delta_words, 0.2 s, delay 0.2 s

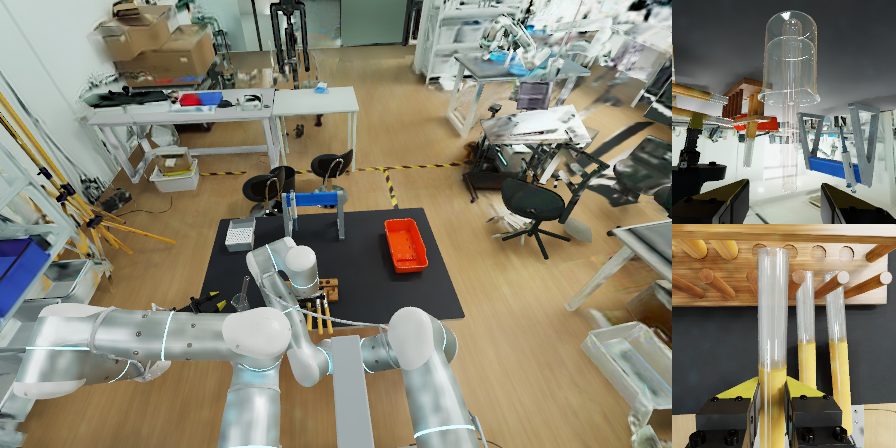R -125 1158 629, -1 100 6, 100 0 4, 18. L -475 1083 628, 76 14 63, -64 0 77, 44. Camera 1243, -1 72 69, 100 1 0

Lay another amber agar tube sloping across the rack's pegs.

R right 3 down 44 away 6 tipright 1 close 18 L right 0 open 1
